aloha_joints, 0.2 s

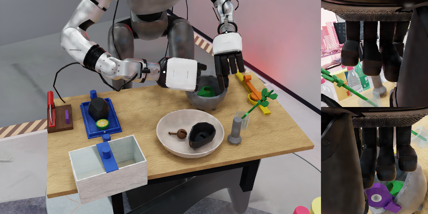R joints -55 -58 36 -8 1 -27 32, 89 59 299, -79 41 -46, 42 90 9, 16, tips 5 99 210, -9 159 198, -14 78 131, -32 79 122, -51 87 115. L joints 13 19 12 -23 92 -17 44, 154 157 263, 23 -30 -93, -73 57 -36, 31, tips -56 -94 195, -71 -172 185, -50 -79 119, -66 -78 108, -83 -83 96. Camera 949 -281 874, -76 22 -62, 28 96 0
[0.231, 0.324, 0.206, -0.393, 1.603, -0.299, 0.776, 0.29, -0.056, -0.094, 0.195, -0.071, -0.172, 0.185, -0.050, -0.079, 0.119, -0.066, -0.078, 0.108, -0.083, -0.083, 0.096, -0.965, -1.011, 0.636, -0.141, 0.017, -0.467, 0.551, 0.15, 0.005, 0.099, 0.210, -0.009, 0.159, 0.198, -0.014, 0.078, 0.131, -0.032, 0.079, 0.122, -0.051, 0.087, 0.115]

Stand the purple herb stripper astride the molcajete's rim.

[0.231, 0.324, 0.206, -0.393, 1.603, -0.300, 0.776, 0.33, -0.056, -0.094, 0.195, -0.071, -0.172, 0.185, -0.050, -0.079, 0.119, -0.066, -0.078, 0.108, -0.083, -0.083, 0.096, -0.967, -1.005, 0.641, -0.131, 0.003, -0.461, 0.548, 0.00, 0.005, 0.098, 0.210, -0.009, 0.158, 0.198, -0.014, 0.078, 0.131, -0.032, 0.079, 0.122, -0.051, 0.087, 0.115]
